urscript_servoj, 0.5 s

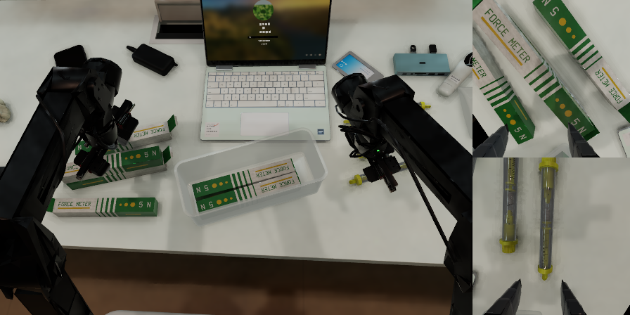R joints 23 116 99 -72 13 91, 378 -190 85, 8 -21 -97, -94 -35 0, 37. L joints -2 107 97 -76 -8 -68, 368 317 125, 5 14 -99, 92 -40 -1, 55. Camera 3 4 850, 45 9 -89, 5 -100 -7
servoj([0.4041, 2.0216, 1.7258, -1.2509, 0.2262, 1.5966]) # right
rq_move(147) # right
servoj([-0.0389, 1.8734, 1.6931, -1.3237, -0.1482, -1.1831]) # left
rq_move(95) # left

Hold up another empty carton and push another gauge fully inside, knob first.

servoj([0.4063, 2.0206, 1.7244, -1.2639, 0.2590, 1.5995]) # right
rq_move(145) # right
servoj([0.0772, 1.9390, 1.7863, -1.3943, -0.1716, -1.4353]) # left
